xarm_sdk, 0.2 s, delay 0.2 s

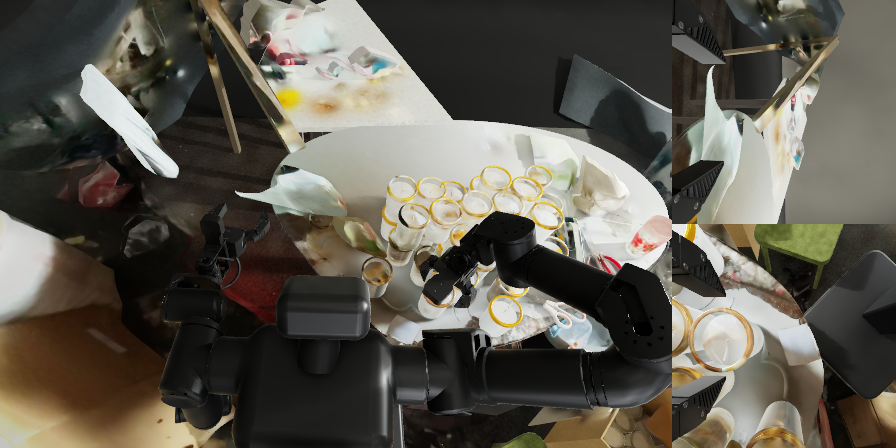R 255 -298 124, 0 -1 -100, 69 73 0, 93. L 479 235 159, 96 -14 -26, -14 -99 1, 108. Camera -168 -27 1103, 53 1 -85, 3 -100 1
right.set_servo_cartesian([255.1, -298.2, 124.2, -179.8, 0.4, 136.5])
right.set_gripper_position(736)
left.set_servo_cartesian([479.2, 235.3, 159.4, 178.2, -74.8, -6.3])
left.set_gripper_position(850)

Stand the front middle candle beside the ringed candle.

right.set_servo_cartesian([259.9, -292.2, 123.5, -179.7, 0.1, 140.0])
right.set_gripper_position(731)
